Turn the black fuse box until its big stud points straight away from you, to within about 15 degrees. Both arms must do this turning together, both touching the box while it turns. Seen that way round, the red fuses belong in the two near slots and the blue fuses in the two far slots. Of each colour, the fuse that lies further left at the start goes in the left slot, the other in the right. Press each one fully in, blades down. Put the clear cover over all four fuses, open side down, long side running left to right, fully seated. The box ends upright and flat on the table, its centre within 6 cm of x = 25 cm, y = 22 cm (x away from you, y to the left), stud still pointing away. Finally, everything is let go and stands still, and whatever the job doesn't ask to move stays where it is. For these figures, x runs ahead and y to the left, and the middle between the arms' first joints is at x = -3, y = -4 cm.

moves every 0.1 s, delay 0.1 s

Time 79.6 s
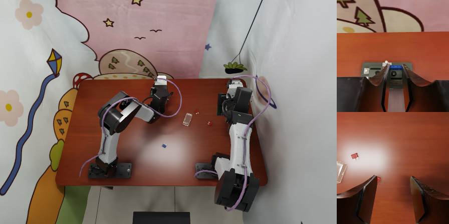C563 R568706360502571571600497500054 L489731404502528596600502498032

R477493486487475501500 L503471504506500495500
R471502478487473501500 L504460505508500493500
R468507474486472501500 L504449505510500491500
R467507476487472501500 L498448499501502492500
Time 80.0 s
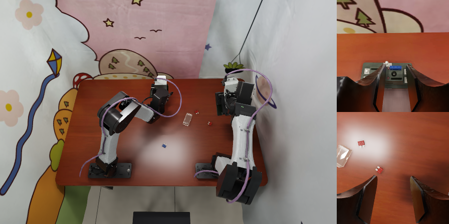C563 R564705357490578562598496521054 L489728405502525597600500498033

R468504479489472500500 L490455491490503494500
R472502482491475500496 L478468483486504496500
R475501483492477500500 L468484478486503498500
R478500485493480500500 L464498475486503499500
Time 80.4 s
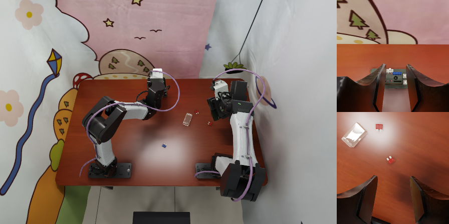C563 R556706353479583552590496544051 L484713402504528596600496497033

R478500485493481500500 L464505471486503500500
R478500486493481500500 L465498472488504498500
R479500486493482500500 L467491474491503496500
R479500486493482500500 L467489474492504495500
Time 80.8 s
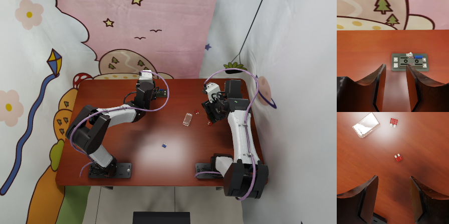C563 R551707351473586544581495559051 L471714394503539592600498497033

R478500485493482499500 L467491473491504496500
R479500486493483499500 L469494472491505496500
R480500485493483498500 L470494471491505497500
R482501485493483498500 L469495470491506497500
